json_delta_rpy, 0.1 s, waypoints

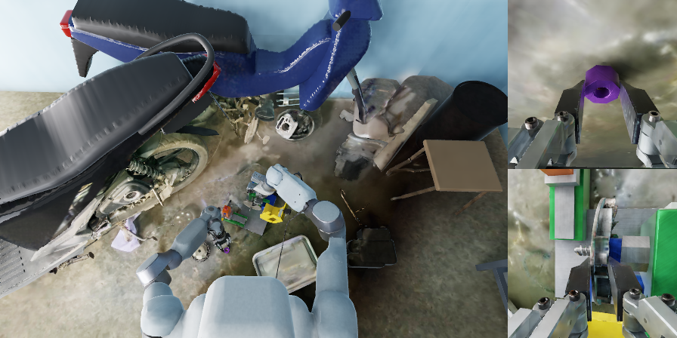R 545 -5 148, -12 33 -94, 94 -27 -21, 15. L 332 132 16, -33 -19 -93, 50 -86 -1, 29. Camera 58 -6 1557, 44 0 -90, 2 -100 1

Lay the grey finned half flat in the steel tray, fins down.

{"right": {"position": {"x": 0.1, "y": -0.2, "z": 0.0}, "rotation": {"roll": -0.1, "pitch": -0.2, "yaw": -0.3}, "grip": 0.00}, "left": {"position": {"x": 0.2, "y": 0.0, "z": -0.4}, "rotation": {"roll": 0.1, "pitch": -0.6, "yaw": -0.2}, "grip": 0.17}}
